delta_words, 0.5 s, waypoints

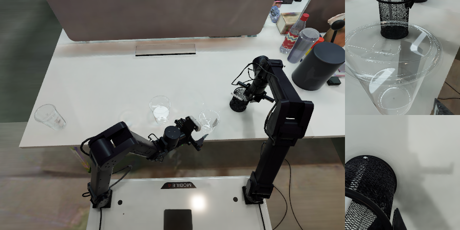R 348 784 515, 5 100 7, 79 0 -61, 6. L 104 800 381, 79 28 55, 57 0 -82, 87. Camera 866, -2 87 49, 100 2 0

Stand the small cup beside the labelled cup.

R right 0 close 6 L right 36 down 14 away 27 tipleft 1
